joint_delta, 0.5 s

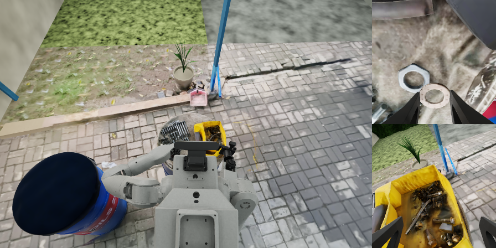R joints 31 7 -8 127 -14 -29 3, 439 -255 154, 93 0 -36, -11 -95 -28, 89. L joints 20 46 -59 -115 -46 37 83, 357 128 29, 0 -1 -100, -94 35 0, 35. Camera -154 37 1460, 50 1 -86, 2 -100 1

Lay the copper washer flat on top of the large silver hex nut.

L520469491529490503513496
